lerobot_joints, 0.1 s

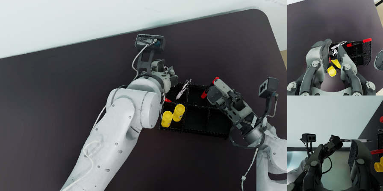R joints -92 -93 104 -112 -1 11 40, 483 -193 250, 90 43 0, 0 0 -100, 48. L joints 36 -88 -47 -81 48 25 -64, 554 -77 249, 53 -47 -71, -40 -87 28, 11. Camera 234 58 1164, 28 -6 -96, -21 -98 0
{"right_j1.pos": -91.8, "right_j2.pos": -93.5, "right_j3.pos": 104.1, "right_j4.pos": -112.1, "right_j5.pos": -1.3, "right_j6.pos": 10.7, "right_j7.pos": 40.4, "right_grip.pos": 40, "left_j1.pos": 35.7, "left_j2.pos": -88.0, "left_j3.pos": -47.5, "left_j4.pos": -80.9, "left_j5.pos": 48.2, "left_j6.pos": 24.5, "left_j7.pos": -64.2, "left_grip.pos": 9}

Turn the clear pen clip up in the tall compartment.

{"right_j1.pos": -91.8, "right_j2.pos": -93.5, "right_j3.pos": 104.1, "right_j4.pos": -112.1, "right_j5.pos": -1.3, "right_j6.pos": 10.7, "right_j7.pos": 40.4, "right_grip.pos": 40, "left_j1.pos": 35.9, "left_j2.pos": -89.6, "left_j3.pos": -45.3, "left_j4.pos": -76.0, "left_j5.pos": 49.3, "left_j6.pos": 23.2, "left_j7.pos": -62.1, "left_grip.pos": 0}
